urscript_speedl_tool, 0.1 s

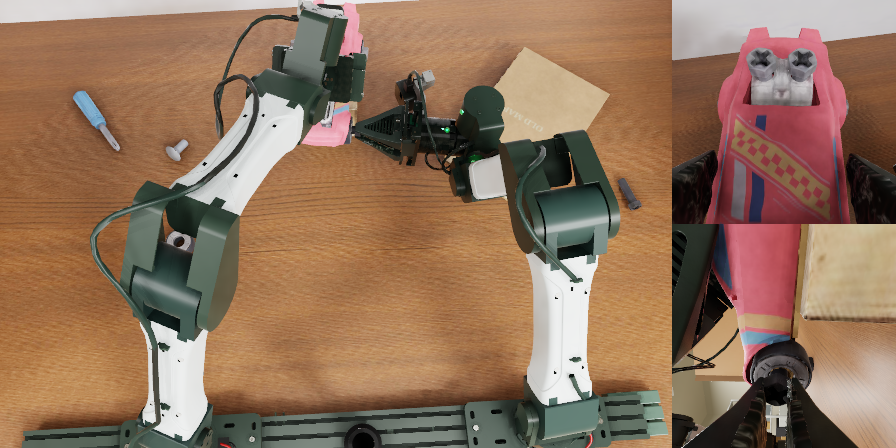R 32 784 434, -99 2 10, 2 100 2, 18. L -28 742 525, 10 70 71, 99 0 -13, 89. Camera 886, -1 94 33, 100 1 0

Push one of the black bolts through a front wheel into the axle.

speedl(in_tool([0.000, 0.000, 0.000, -0.02, 0.02, 1.29]), a=5) # right
rq_move(214) # right
speedl(in_tool([0.000, 0.000, 0.000, 0.00, 0.00, 0.00]), a=5) # left
rq_move(44) # left
